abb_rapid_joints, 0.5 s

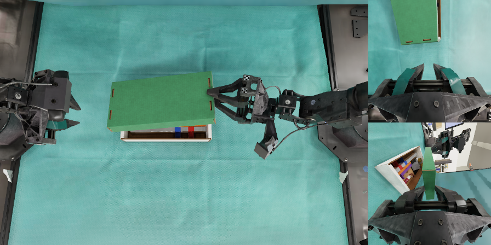R joints 1 3 63 14 -54 -86, 44 -69 122, 20 95 -23, 22 18 96, 30. L joints 0 -40 63 0 41 -1, 1 253 107, -1 -42 -91, -100 0 1, 28. Camera -130 9 684, 20 -2 -98, 1 -100 2
T_ROB_R: MoveAbsJ [0.6,3.4,62.9,14.0,-53.6,-85.5], vmax, fine, tool0;
T_ROB_R: g_MoveTo 30.4;
T_ROB_L: MoveAbsJ [-0.3,-39.8,63.4,0.1,41.2,-1.2], vmax, fine, tool0;
T_ROB_L: g_MoveTo 27.8;

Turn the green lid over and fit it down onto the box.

T_ROB_R: MoveAbsJ [1.8,10.3,63.1,13.7,-61.1,-84.1], vmax, fine, tool0;
T_ROB_R: g_MoveTo 0.0;
T_ROB_L: g_MoveTo 27.6;
